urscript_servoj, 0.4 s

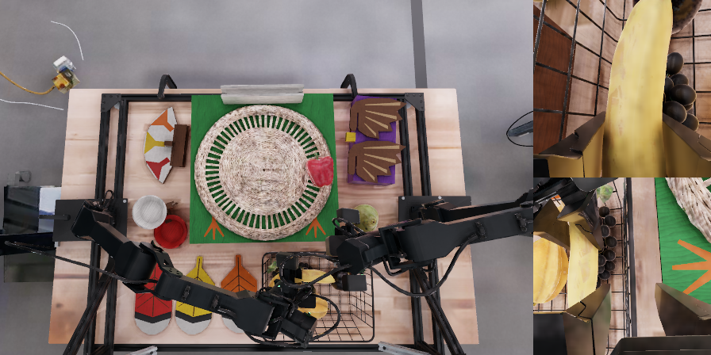R joints 14 72 53 -42 -3 18, -83 -165 157, -18 46 -87, 98 0 -20, 27. L joints -23 143 126 -48 -26 -16, -155 -97 69, 27 -50 -82, -96 -4 -28, 29. Camera -2 -3 920, 13 -1 -99, 0 -100 1
servoj([0.2379, 1.2487, 0.9334, -0.7407, -0.0581, 0.3064]) # right
rq_move(170) # right
servoj([-0.3973, 2.4933, 2.1909, -0.8459, -0.4589, -0.2722]) # left
rq_move(161) # left

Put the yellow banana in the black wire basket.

rq_move(169) # right
servoj([-0.3976, 2.5027, 2.2046, -0.8570, -0.4609, -0.2714]) # left
rq_move(108) # left
